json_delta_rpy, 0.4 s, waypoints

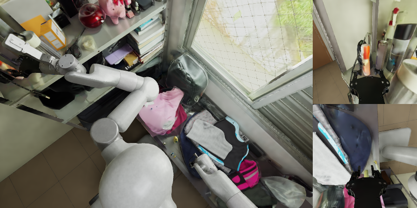R 269 -166 172, 0 0 -100, -99 12 0, 36. L -95 641 674, -69 71 -11, 72 70 -1, 39. Camera 119 25 1201, 20 24 -95, 76 -65 0

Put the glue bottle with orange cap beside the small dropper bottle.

{"right": {"position": {"x": 0.1, "y": 0.0, "z": 0.1}, "grip": 0.52}, "left": {"position": {"x": -39.0, "y": 30.6, "z": -15.3}, "rotation": {"roll": -2.4, "pitch": -2.8, "yaw": 2.3}, "grip": 0.58}}
